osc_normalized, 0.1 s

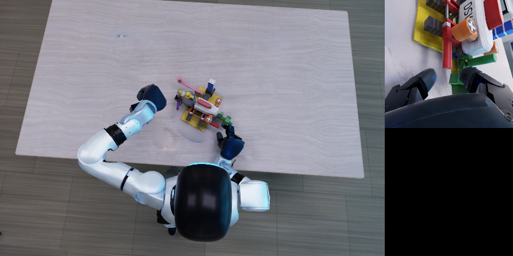R 247 -89 60, 78 33 -53, 62 -31 72, 31, tips -18 70 128, -17 109 126, -51 51 54. L 297 213 188, 9 65 -75, 62 -63 -47, 84, tips 11 33 126, 10 132 134, 43 43 56. Camera 31 27 996, 23 1 -97, 3 -100 0

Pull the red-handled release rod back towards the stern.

[-0.001, -0.004, 0.001, 0.000, 0.000, 0.000, 0.39, 0.000, 0.000, 0.000, 0.000, 0.000, 0.000, 0.000, 0.000, 0.000, 0.000, 0.000, 0.000, 0.000, 0.000, 0.000, -0.92, 0.000, 0.000, 0.000, 0.000, 0.000, 0.000, 0.000, 0.000, 0.000]
